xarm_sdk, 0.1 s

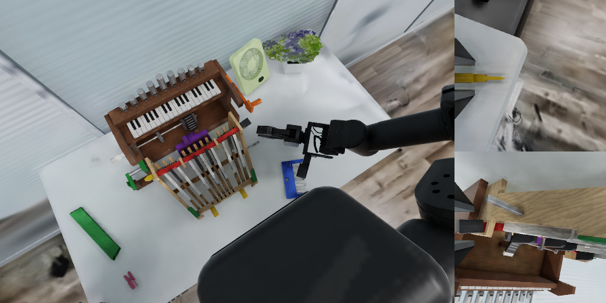R 368 -231 99, 70 69 -19, -2 28 96, 33. L 149 440 21, 0 0 -100, 93 37 0, 28. Camera 163 28 848, 26 -16 -95, -52 -85 0
right.set_servo_cartesian([367.7, -231.0, 99.2, 101.3, 12.2, 136.8])
right.set_gripper_position(262)
left.set_servo_cartesian([149.5, 439.9, 20.9, -180.0, 0.1, 111.7])
left.set_gripper_position(220)

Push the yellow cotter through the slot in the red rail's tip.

right.set_servo_cartesian([368.2, -232.2, 99.5, 101.3, 12.5, 136.6])
right.set_gripper_position(270)
left.set_servo_cartesian([150.5, 439.0, 15.8, -179.9, 0.2, 111.7])
left.set_gripper_position(228)
